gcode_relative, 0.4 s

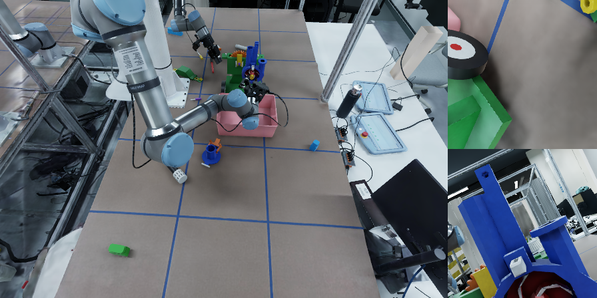R 512 -119 221, 3 100 1, 90 -2 -44, 46. L 313 207 99, 53 -47 -71, -39 60 -70, 45. Camera 420 -1132 1012, -3 57 -82, 100 5 0

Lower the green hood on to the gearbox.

T1 G91 G1 X0.0 Y0.0 Z0.0 A0.0 B0.0 C0.0 S44.8
T2 G91 G1 X-91.1 Y-7.5 Z1.7 A16.9 B-5.4 C-15.0 S45.3
